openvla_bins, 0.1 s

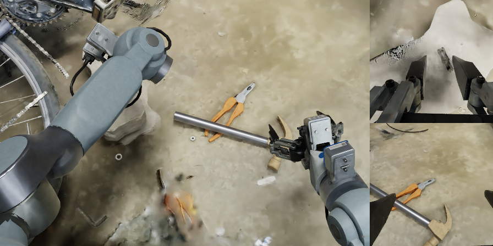R 221 -9 1027, -19 -54 82, 96 -27 5, 101. L -187 -130 1200, -35 0 94, 50 -85 18, 31. Camera 1188, 0 -34 -94

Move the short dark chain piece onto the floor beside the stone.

128 128 128 128 128 128 255 128 128 128 128 128 127 77
